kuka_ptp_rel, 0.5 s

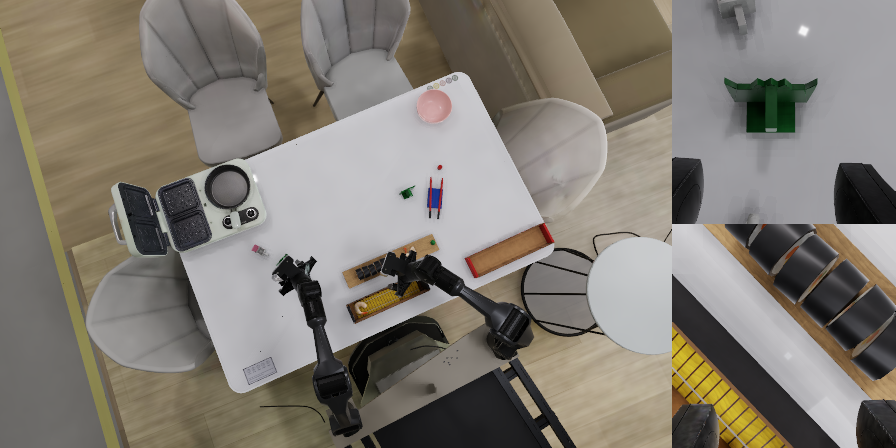R joints 29 107 -90 13 63 -19, 347 -46 117, 8 32 -95, 70 -69 -17, 54. L joints -9 119 -99 16 48 -38, 508 258 110, 46 17 -87, 35 -94 0, 48. Camera 401 135 1497, 13 -5 -99, -42 -91 -1

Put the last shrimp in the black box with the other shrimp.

R: PTP_REL {A1 -6.82, A2 -1.23, A3 0.73, A4 -2.25, A5 0.92, A6 -24.43}
R: GRIP(54.0)
L: GRIP(47.8)
